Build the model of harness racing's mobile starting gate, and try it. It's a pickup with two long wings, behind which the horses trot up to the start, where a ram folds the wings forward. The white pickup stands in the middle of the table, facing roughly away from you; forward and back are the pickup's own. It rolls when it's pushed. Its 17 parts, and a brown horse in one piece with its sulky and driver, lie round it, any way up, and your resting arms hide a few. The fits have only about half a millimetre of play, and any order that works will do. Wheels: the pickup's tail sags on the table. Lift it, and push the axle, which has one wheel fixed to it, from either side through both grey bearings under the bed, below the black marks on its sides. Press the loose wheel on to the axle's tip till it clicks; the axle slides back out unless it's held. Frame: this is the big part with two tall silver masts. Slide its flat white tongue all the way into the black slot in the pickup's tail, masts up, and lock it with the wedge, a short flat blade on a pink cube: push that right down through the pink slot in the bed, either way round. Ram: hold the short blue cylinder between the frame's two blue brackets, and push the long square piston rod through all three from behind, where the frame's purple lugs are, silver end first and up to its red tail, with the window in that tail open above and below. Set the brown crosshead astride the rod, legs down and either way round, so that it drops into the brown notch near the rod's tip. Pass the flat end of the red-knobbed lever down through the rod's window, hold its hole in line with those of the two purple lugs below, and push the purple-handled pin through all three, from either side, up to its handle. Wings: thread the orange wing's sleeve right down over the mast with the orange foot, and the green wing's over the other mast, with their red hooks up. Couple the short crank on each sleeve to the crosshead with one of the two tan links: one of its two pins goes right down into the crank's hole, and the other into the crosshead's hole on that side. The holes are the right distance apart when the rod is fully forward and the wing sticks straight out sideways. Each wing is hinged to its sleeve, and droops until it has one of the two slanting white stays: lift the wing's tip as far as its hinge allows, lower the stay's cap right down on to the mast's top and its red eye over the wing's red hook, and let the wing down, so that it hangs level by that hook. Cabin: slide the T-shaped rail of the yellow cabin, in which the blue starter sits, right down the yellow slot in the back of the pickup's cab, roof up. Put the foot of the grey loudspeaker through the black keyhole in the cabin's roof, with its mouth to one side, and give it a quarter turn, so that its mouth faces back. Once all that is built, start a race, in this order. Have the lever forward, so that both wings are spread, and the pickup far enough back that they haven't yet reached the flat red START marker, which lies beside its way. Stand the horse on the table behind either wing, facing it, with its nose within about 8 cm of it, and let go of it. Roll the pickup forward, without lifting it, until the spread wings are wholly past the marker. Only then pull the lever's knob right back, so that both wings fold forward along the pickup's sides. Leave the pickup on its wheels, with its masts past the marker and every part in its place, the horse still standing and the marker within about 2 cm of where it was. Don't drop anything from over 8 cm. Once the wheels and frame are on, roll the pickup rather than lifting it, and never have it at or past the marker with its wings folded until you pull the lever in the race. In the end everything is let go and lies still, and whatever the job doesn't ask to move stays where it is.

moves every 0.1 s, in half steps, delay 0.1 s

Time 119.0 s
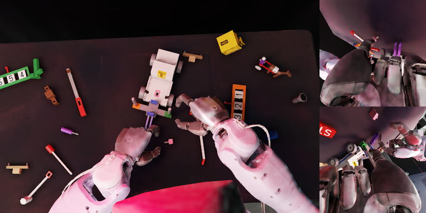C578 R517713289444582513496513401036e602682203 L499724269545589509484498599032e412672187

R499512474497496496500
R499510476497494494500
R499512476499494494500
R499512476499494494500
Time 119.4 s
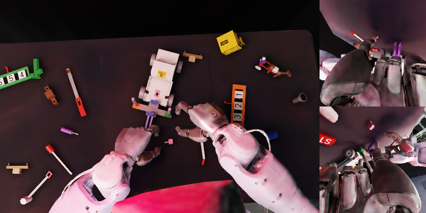C578 R517715284447584509500511401036e604681201 L498724269545589509484498599032e412673186

R497510475499494494500 Le510508489
R497512477499494494500 Le510508489
R498508486
R498506488499496496500
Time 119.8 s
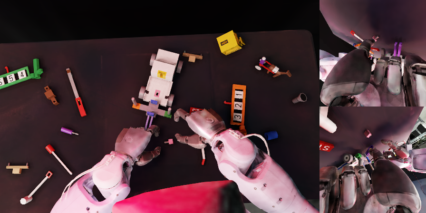C578 R516717279450586506505510401036e606681200 L499724269545589509484498599032e413673185

R496508483497496496500
R498508486499496496500
R498508488499496496500e509494507
R496508487499496496500
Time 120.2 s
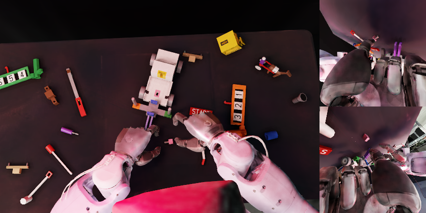C578 R516719276452588503508508401036e606680200 L498724269545589509484498599032e413673185

R495506489
R497506490500498498500
R497506492498496498500
R497506494
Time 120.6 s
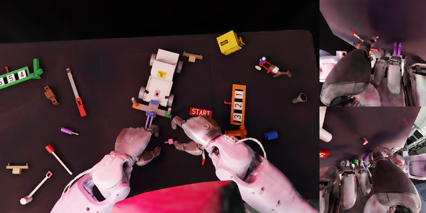C578 R515720274454589502511507401036e607680201 L499724269545589509484498599032e413674185

R497506494500498498500
R497506494 Le507506493
R499506496498498498500 Le507506491
R499506496
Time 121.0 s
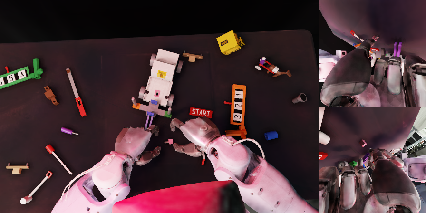C578 R514721272455589500512507401036e607680201 L498724269545589509484498599032e414674184

R499502496
R499504496
R498506498500500498500e505496511
R498506498e506496513
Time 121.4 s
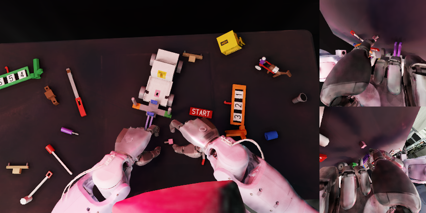C578 R514722271456590500513506401036e607680201 L498724269545589509484498599032e414674184

R498504498
R498506498500498498500
R498506498
R498506498
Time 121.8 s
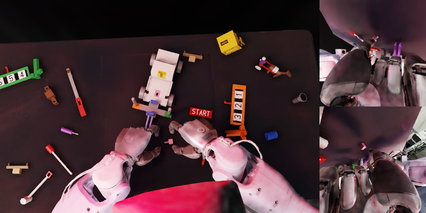C578 R514723271457590499514506401036e607679203 L498724269545589509484498599032e414674184

R499506496
R498502498
hold
hold
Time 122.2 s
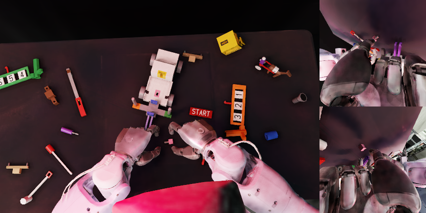C578 R513724270457590499514506401036e607679202 L498724269545589509484498599032e414674184

hold
R500504500
R498506500
R498506500
R498506500
R498506500
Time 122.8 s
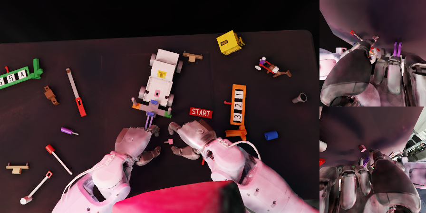C578 R513725270457590499514506401036e607680202 L499724269545589509484498599032e414674184

R498506502
R498506502e502496512
R498506500e504496513
R500506500
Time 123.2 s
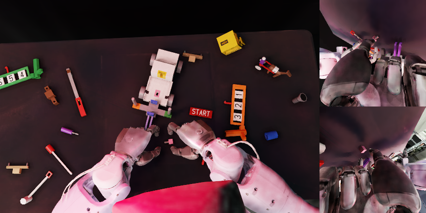C578 R513727270457590499514506401036e607680203 L499724269545589509484498599032e414674184

R498506500
R498506500500498500500
R498506502
R500506502
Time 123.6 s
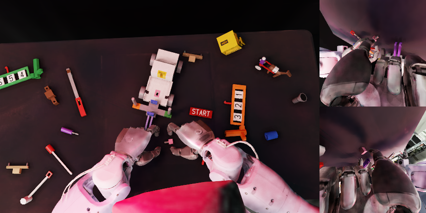C578 R512728270457590499515506401036e607680204 L499724269545589509484498599032e414674184

R498506500
R498506500
R498506500
R498506500
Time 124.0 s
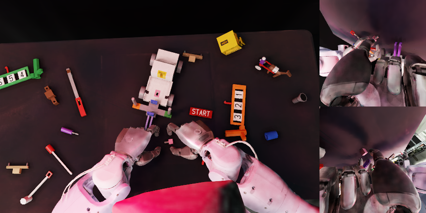C578 R512730270457590499515506401036e606680204 L499724269545589509484498599032e414674184

R498506500e505496511
R498506502e504496513
R500504502
R498504500
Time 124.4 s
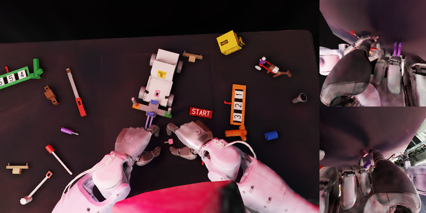C578 R512731270457590499515506401036e607679206 L499724269545589509484498599032e414674184

R498506500
R498508500
R498506500
R498504500
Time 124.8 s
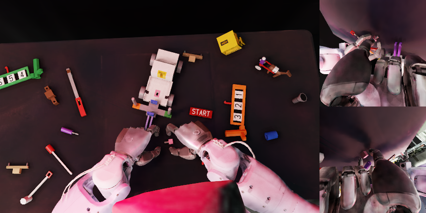C578 R511732270457590499515506401036e606680206 L498724269545589509484498599032e414674184

R500504502500500500489
R500504502500500500489
R498502500
R498502500e505496511
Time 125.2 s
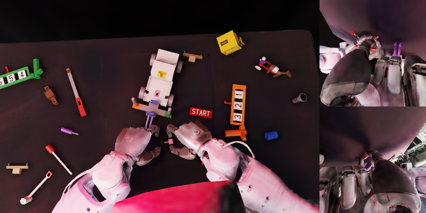C578 R511733270457590499515506401025e606680206 L498724269545589509484498599032e414674184

R500504500e506494513
R502504502
R500504500
R498504500
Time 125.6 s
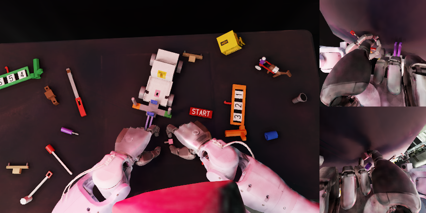C578 R511734270457590499515506401025e607679207 L498724269545589509484498599032e414674184

hold
R500500500
R500500500
hold
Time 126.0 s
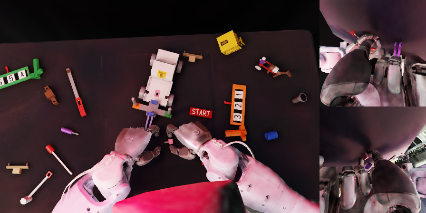C578 R511734270457590499515506401025e607679207 L498724269545589509484498599032e414674184

hold
hold
R500500500500500500475
R500500500500500500475
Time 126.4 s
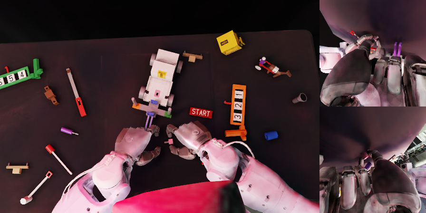C578 R511733270457590499515506401019e607679207 L498724269545589509484498599032e414674184

R500500500500500500489
R500500500500500500489
R500500500500500500489
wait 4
L490494503491496493500
L479486503482492485500
L481488504483494488500
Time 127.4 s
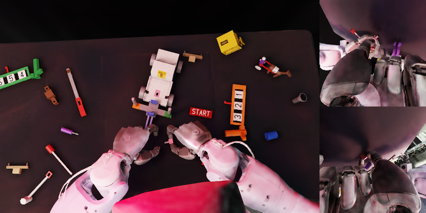C578 R511733270457590499515506401013e607679207 L497723269549587506482503598032e414674184

L481490504484494486500
L479486503480492483500
L482490502483494488500
R498488498502498500490 L488494502489496492500
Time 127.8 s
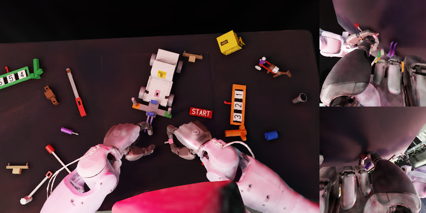C578 R511733270457590499515506401013e607679207 L493720270558581497478519596032e412673183

R495478495502496500490 L490494501491496493500
R495474493502494500490 L490494503491496493500
R495472495 L490496503491496493500
R495474495500496502490 L490494503491496493500
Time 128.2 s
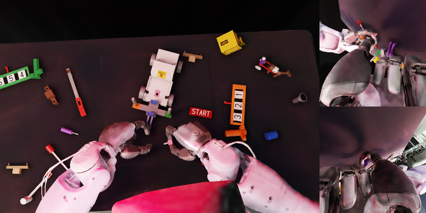C578 R510729269457590499518507402013e608678208 L491719270563578493477527593032e412672183

R495474495502494502490 L490494501491496493500
R496482497 L494496501494498497500e507504493
R491486495502494500490 L494498501494498497500e507506493
R483484492502490500490 L492496501493496493500
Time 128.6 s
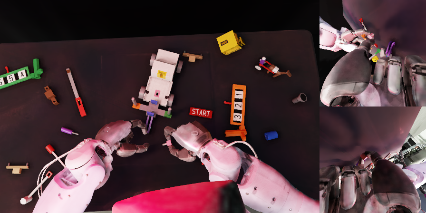C578 R509724268456590498521508403013e609678208 L490717271566574490476533591032e412672182

R479482491504486501490 L490496501491496493500
R479482491504486501490 L490496501491498493500
R479482491504488503490 L490494503493496493500
R483484494502490502490 L492494503495496495500
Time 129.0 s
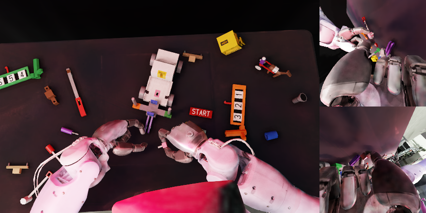C578 R505721267456590496530510405013e608678211 L488716271570570488476540589032e412673182

R482486498502490500490e497496524 L490496501489496492500
R478484499504490501490e496496528 L486496502485496490500
R478484501504490503490 L483496504485494488500
R484490500502492502490 L490496503491496493500
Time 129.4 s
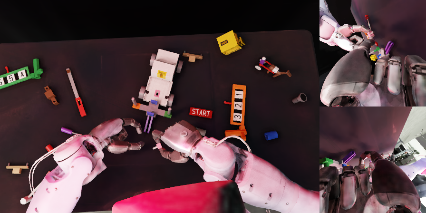C578 R501717266456589494537513408013e607677215 L485715271575564484476549584032e412672182

R484492502502494500490 L486498502485494490500
R479490503502492500490 L477498505478492483500
R475490507502492500490 L473498504476490481500
R475492507502492500490e488496531 L473498504474490480500
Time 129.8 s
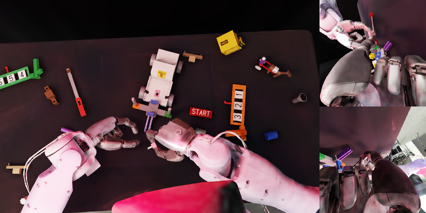C578 R497715267455589493542514410013e604678218 L481714272582553481478562576032e412672182

R475492507502492502490e490494533 L473500504474490480500e486488512
R476494511502492502490 L475500507477490479500e482484516
R474496511502492502490 L471502506476490481500
R477496509502492500490 L473500504474490480500
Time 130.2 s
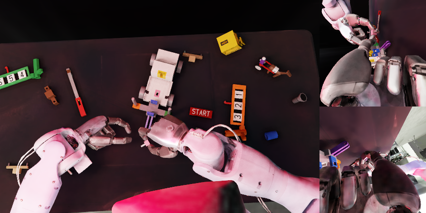C578 R492714269455589491547515413013e601678224 L476713274591535479484578561032e410671184

R477496509502492500490 L473500504474490480500
R476498511502494500490 L475500505476492481500e477478519
R485498506 L485500504487496490500e471472520
R487498504502496500490e495492522 L481500506489494492500
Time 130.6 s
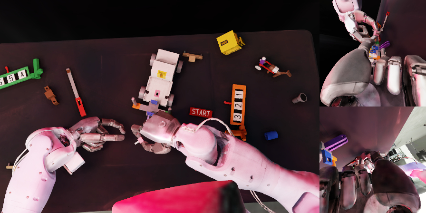C578 R487714271455589490551516415013e597678228 L471713275596518480493589546032e408669187

R483500508502494500490e493490525 L481498504482492485500
R485498510 L484500502483494488500
R485496506502496502490 L488500502485494488500e479476519
R487498504 L488500502485494488500e475470523
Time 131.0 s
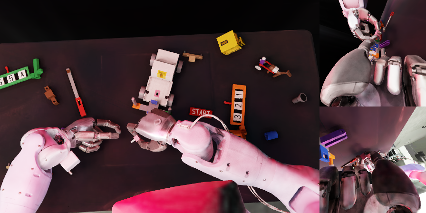C578 R484713272455589490553517417013e595678231 L467713275598507483499594535032e406667189

R487498506502496500490 L483500504487494492500
R489500505 L490500503489496490500
R489500505500496500490 L498500502491498493500
R489498505e496492516 L506498501495498495500e486478516
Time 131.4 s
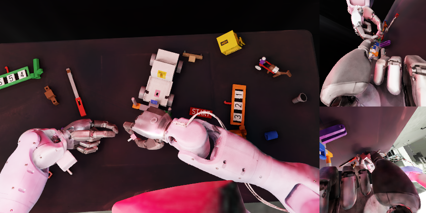C578 R481713273455589489555518419013e593678233 L465713276599499486505596526032e403664192

R491498505e496492516 L508498499494498497500e481474518
R493500505502498500490 L502498500
R492498503 L506500501496498497500
R494498503 L504500501
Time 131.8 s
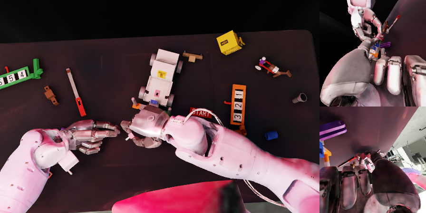C578 R480713274455589489557518420013e592677235 L466713276599496487507597523032e401661194

R496500501 L504500499496500497500e490484513
L504500499e488480517
L502498502
L506500501
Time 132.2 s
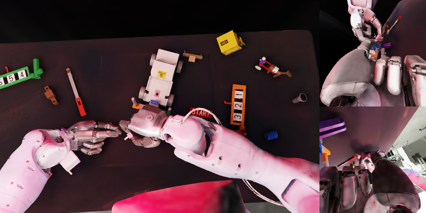C578 R479713275455589489557518420013e591677236 L468713276599494488509597521032e400659196

L506500501
L506498501e493488509
L506498501e492484511
L504498503
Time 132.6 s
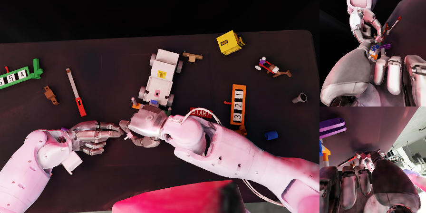C578 R479713275455589489557519420013e591677236 L469712276599494488509597521032e400658196

L506500501498498500500
hold
hold
hold
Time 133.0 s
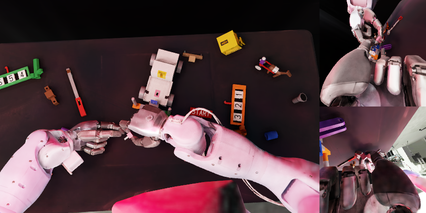C578 R479713275455589489557519420013e591677236 L470712276599494488509597521032e399657197

hold
L506500499
L510500497500498498500
L512500498
L512498500500498498500
L510498499
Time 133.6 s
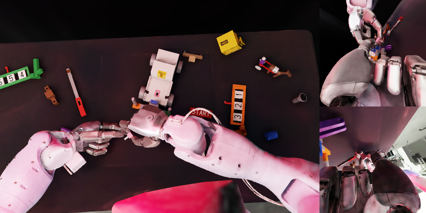C578 R479713275455589489557519420013e591677236 L472712276599493489509597521032e400657197

L508500499500498498500e495490507
L508500499e495488509
L504498501
L506498501500498498500
